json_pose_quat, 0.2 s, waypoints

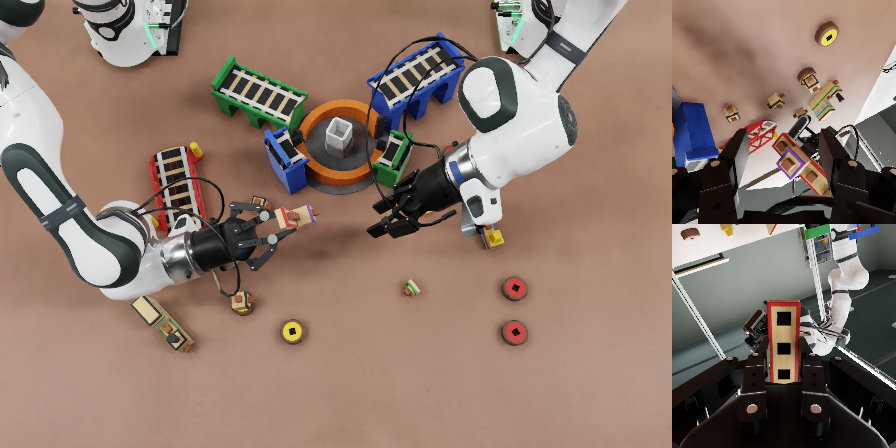R 560 -80 216, -29 95 13, -90 -32 28, 31. L 561 84 229, 17 -70 -69, 88 -21 43, 57. Camera 859 22 1059, -33 -1 -94, 0 100 -1
{"right": {"position": [0.560, -0.080, 0.216], "rotation": [0.355, -0.468, 0.463, 0.664], "gripper": 0.031}, "left": {"position": [0.561, 0.084, 0.229], "rotation": [0.368, 0.767, 0.508, -0.136], "gripper": 0.057}}

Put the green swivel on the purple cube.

{"right": {"gripper": 0.000}, "left": {"position": [0.580, 0.104, 0.207], "rotation": [0.314, 0.889, 0.332, -0.037]}}
